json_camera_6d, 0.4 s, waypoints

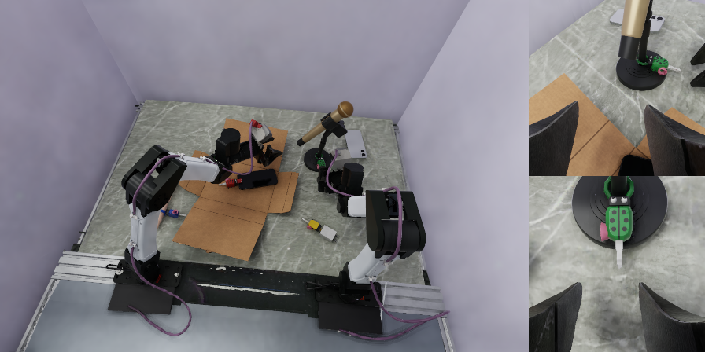R 226 7 1044, -21 -46 86, 98 -16 15, 54. L 40 -107 981, 88 -35 33, 46 79 -39, 61. Camera 924, 2 -53 -85
{"right": {"position": [0.226, 0.007, 1.044], "rotation": [-0.068, -0.870, -0.488, 0.975, -0.162, 0.152], "gripper": 0.054}, "left": {"position": [0.040, -0.107, 0.981], "rotation": [0.125, -0.495, -0.860, 0.464, 0.795, -0.390], "gripper": 0.061}}

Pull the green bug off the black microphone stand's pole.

{"right": {"position": [0.228, -0.019, 1.036], "rotation": [-0.078, -0.826, -0.558, 0.974, -0.183, 0.135], "gripper": 0.053}, "left": {"position": [0.091, -0.120, 0.987], "rotation": [0.093, -0.402, -0.911, 0.346, 0.871, -0.349], "gripper": 0.060}}
